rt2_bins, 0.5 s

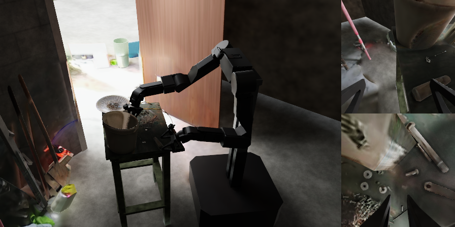R 627 -111 31, 28 29 -91, 71 -71 0, 24. L 445 216 74, 93 -3 -38, -3 -100 2, 99. Camera 542 1570 1211, -9 -82 -56, -99 11 0

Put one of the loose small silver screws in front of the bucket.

0 128 128 128 128 128 128 195 128 128 128 128 128 128 3
